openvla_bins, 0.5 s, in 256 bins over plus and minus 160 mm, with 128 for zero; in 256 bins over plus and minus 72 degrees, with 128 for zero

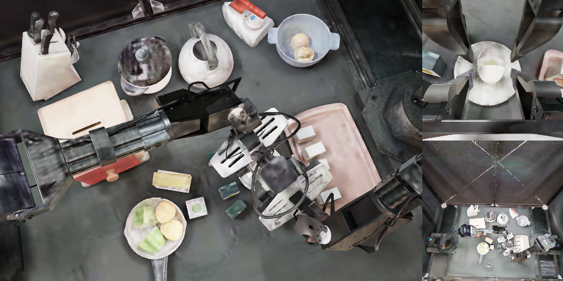R 114 61 691, -32 -35 88, 76 -65 2, 50. L 95 39 687, 33 43 84, 77 -64 3, 49. Camera 709, -2 -26 -97

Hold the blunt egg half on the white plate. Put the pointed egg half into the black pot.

128 128 128 128 128 127 64 129 128 126 128 128 128 65
